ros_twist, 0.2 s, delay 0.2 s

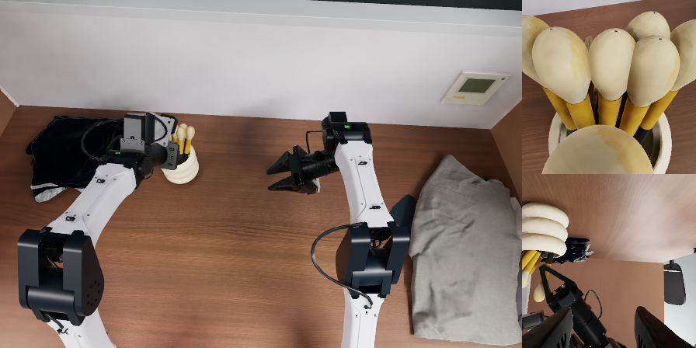R 436 -73 186, -10 83 -55, -99 -14 -4, 39. L 537 205 137, 64 -11 -76, -17 -99 0, 13. Camera 65 -45 903, 47 0 -88, 5 -100 2

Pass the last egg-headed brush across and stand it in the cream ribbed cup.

right_twist: {linear: {x: 0.000, y: 0.000, z: 0.000}, angular: {x: 0.00, y: 0.00, z: 0.00}}
right_gripper: {position: 0.039}
left_twist: {linear: {x: 0.001, y: 0.003, z: 0.002}, angular: {x: 0.03, y: 0.00, z: 0.02}}
left_gripper: {position: 0.011}
